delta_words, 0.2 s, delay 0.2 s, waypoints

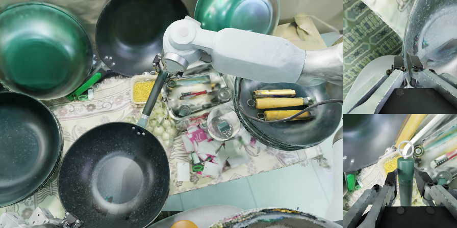R -25 812 462, -18 95 27, 89 27 -35, 29. L -251 857 13, 11 98 19, 54 -22 81, 7. Camera 939, 0 93 37, 100 0 0

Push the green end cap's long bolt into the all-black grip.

R left 2 down 3 near 5 tipnear 1 ccw 1 close 29 L right 1 tipaway 0 close 7
